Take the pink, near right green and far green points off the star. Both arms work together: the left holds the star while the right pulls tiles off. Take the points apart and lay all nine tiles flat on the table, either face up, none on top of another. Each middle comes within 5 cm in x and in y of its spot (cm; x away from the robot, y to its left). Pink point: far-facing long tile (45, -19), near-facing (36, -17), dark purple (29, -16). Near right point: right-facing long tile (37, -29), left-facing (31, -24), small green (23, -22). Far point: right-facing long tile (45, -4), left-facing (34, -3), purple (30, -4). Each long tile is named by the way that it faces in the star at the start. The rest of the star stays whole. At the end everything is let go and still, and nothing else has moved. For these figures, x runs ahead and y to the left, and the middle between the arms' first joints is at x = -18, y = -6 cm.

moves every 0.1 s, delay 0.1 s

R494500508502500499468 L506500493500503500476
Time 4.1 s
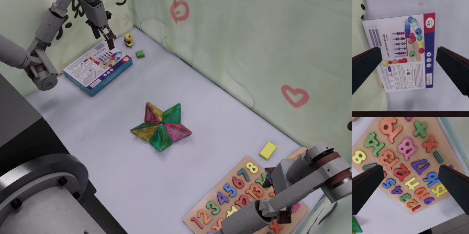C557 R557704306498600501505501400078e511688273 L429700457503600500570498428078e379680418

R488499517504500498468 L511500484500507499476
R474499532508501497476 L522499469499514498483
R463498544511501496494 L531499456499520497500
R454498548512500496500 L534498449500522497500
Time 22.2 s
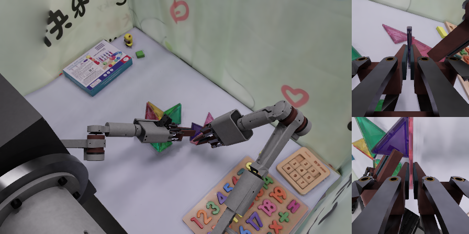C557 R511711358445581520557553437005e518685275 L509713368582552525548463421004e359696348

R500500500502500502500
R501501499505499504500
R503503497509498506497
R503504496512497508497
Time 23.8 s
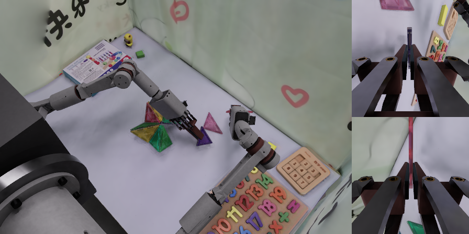C557 R543713389509569572492572431005e488693269 L515716366565568467561427470004e383693374

R500512502e502502492 L500504502
R500507499e508503491 Le496499520
R501504499 Le496499519
hold
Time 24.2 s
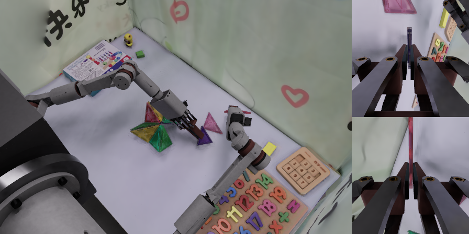C557 R543718391511568572489573433005e485694267 L515717366566568467561427471004e381693381

hold
hold
hold
hold
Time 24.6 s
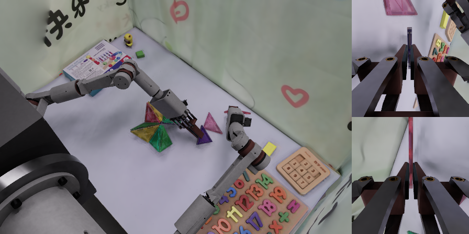C557 R543718391511568572489573433005e486694267 L515717367565568467561427470004e381693383

R500500500500501500540 L500500500500500500540
R500500500500500500540 L499500500500500500540
R500500500500500500532 L500500500500500500540
R500500500500500500514 L500501500500500500523
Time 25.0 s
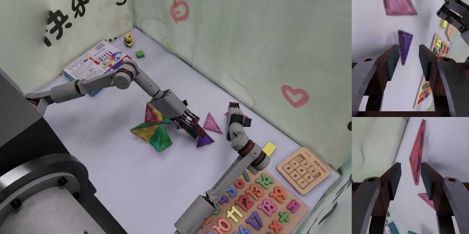C557 R543718391511568572488573433037e486694266 L515717367565568467561427470038e381693383

L500500500500500500509
hold
hold
hold
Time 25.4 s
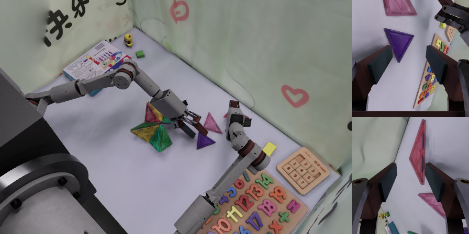C557 R543718391511568572488573433045e485694266 L515717367566568467561427470053e381693383

hold
R500499498 L497499501
R499499495 L495499502
R498492491 L491490505
R498485488 L488482506501501500500e494498522
R491477492498492498500 L483475508509508500500e500492539
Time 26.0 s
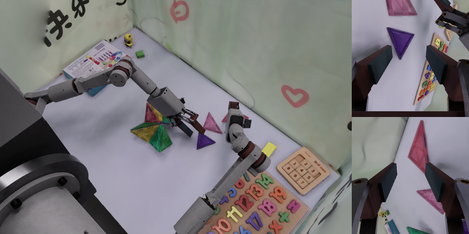C557 R543716388511568572489573432045e486694266 L512714368565568467561427470053e380692386

R483472495496484496500e529498505 L476471510517515501500
R471474500495472493500e543494509 L469475514526525502500
R461481503494460491500 L463481517533533503500
R458487505497455492500 L461485520533537505500
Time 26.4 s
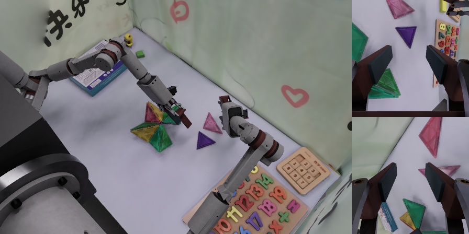C557 R531706386491573568518568429045e498692268 L500704372553580472548444433053e383686404

R457491506500454493500 L460488518530540506500e522471535
R456498505504455495500 L461491519527541507500e520477521
R455503506507455497500 L461495516524541509500
R465508507506466498500e508487524 L471502513518533508500
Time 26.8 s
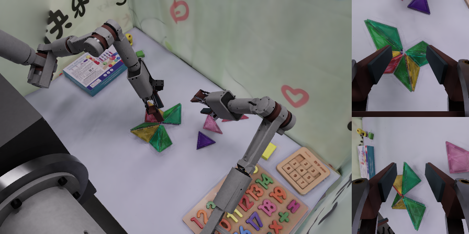C557 R511703388455574551566565464045e514686278 L481701379530594484496485401053e391674420

R473514506504477500500e499491519 L478509511513526507500e506497499
R483512506503488501500 L489511506507514504500e500514482
R493510504501497500500 L498511498501504501500
R498504502 L500506498
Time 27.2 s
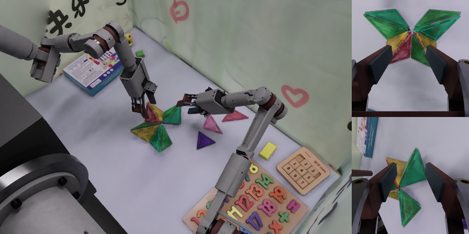C557 R501708390442571539574566489045e515682284 L474704383518598493465500406053e394671422

Le500505493
Le500505493
hold
hold
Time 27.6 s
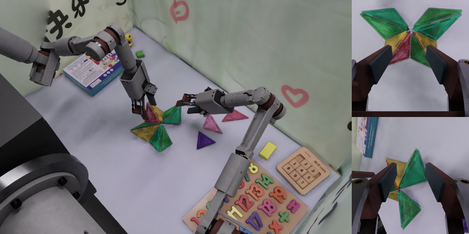C557 R501709390442571539574566489045e515682284 L473705383518598493465500406053e393673420

hold
R498504501500500501492 L500503500
R497508502500500501492 L501507499
R496514504499501501494 L502514499499501500500e495516480
R494519506 L503520498e492520473
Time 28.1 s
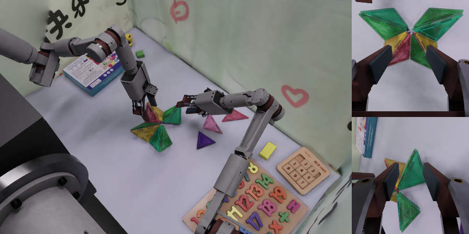C557 R500711391442571540574567489038e514683284 L474707383518598493464500407053e393674419

R494518505 L503519496498500501500
R495515504 L502517497
R497511503 L502512499e496511481
R497508502 L501508499e497513477
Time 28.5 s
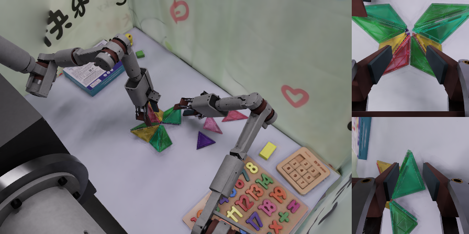C557 R498718394441571540573567488037e512683284 L475714382518598492463499407053e390679412

R498505502 L500504496
R499502501 L499503498
hold
Le500504492
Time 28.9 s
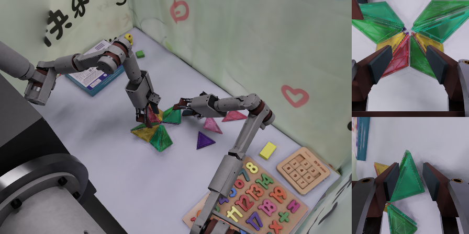C557 R498720395441570540573567488037e512683284 L475716382517598492464499407053e390682407

Le500504492
hold
hold
hold
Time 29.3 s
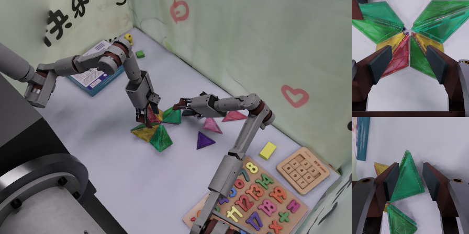C557 R498720395441570540573567488037e512683284 L475716382517598492464499407053e390683405

R500500500500500501473
R500500500500500501473
R501502500500500500481
R501501500500500500481 L500500500e500505488
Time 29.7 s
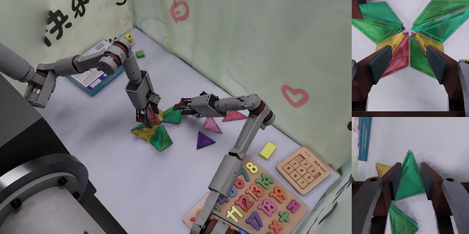C557 R497719395441570540572568488029e512683285 L475716382517598492464499407053e390683405

R501501500497500502481 Le500505486
R501503500495500504490
R502503502493500505490
R502504503492500507490
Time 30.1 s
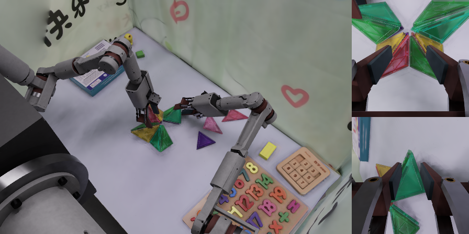C557 R498720395438569537569571484029e514681287 L475716382517598492464498407053e390684402

R503503503493499507490
R504502503493499506490 Le500504490
R505499506496500503490 Le500504490
R506496508 L500499499
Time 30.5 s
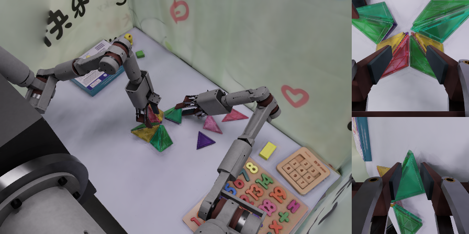C557 R499721396431566529562575477029e517675295 L475716382517598492463499407053e390685401

R507488508501500499490 L499494501
R508481508502500498490 L498490502
R505483506503500498490 L498491501
R503486504502500498490 L499491500
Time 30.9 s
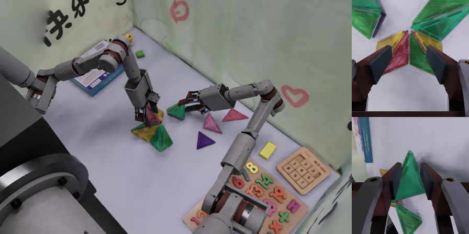C557 R501718399432568529564574478029e519672297 L474714382517598492463498407053e390685400

R501492502 L500495500
R501498501
hold
hold
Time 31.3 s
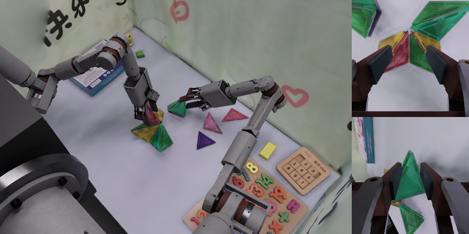C557 R502715399433568530565573479029e519672297 L474712382517598492463498407053e391684400

R499497499505495498490 L503497506493496497465
R499496498509490496490 L507495511487492494465
R498494494517480493490 L512493522475484490476
R497491492525471490490 L517491532463479487495
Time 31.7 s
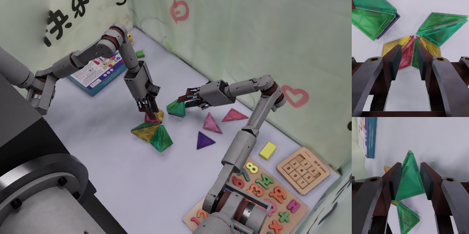C557 R501713399432568529570572497029e520672297 L478710385526594478471485405021e388686400

R498490491528468488490 L517495538457478490500e478508496
R497490491530466488490 L518497536454479492500e489502500
R496492491530466489490 L517503529462484495500
R495492492531466489490 L516508516470490497500
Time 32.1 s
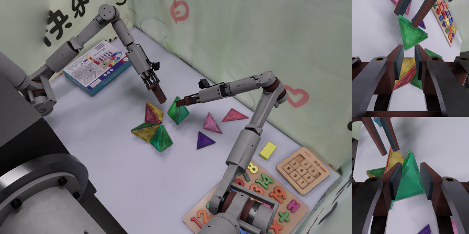C557 R499709395430567524565546561029e523671296 L485708399550560438492432427017e380689398

R495493492531465490490 L512508504483495498500
R495493492530466491490 L507507497495499500500
R494495493529468492490e500498502 L504503496e497500504
R494496494528469493490e499499503 Le494501505
